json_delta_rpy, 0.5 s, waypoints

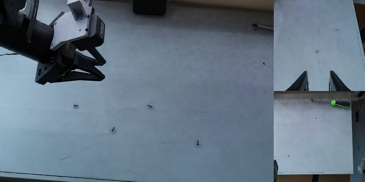R 273 -273 318, 46 1 -89, 1 -100 -1, 98. L 298 74 142, -2 -79 -61, -99 -7 12, 28. Camera 2 0 718, 41 1 -91, 8 -100 3

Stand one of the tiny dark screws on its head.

{"left": {"position": {"x": -3.1, "y": -84.2, "z": -101.1}, "rotation": {"roll": -9.1, "pitch": -7.5, "yaw": -25.5}}}
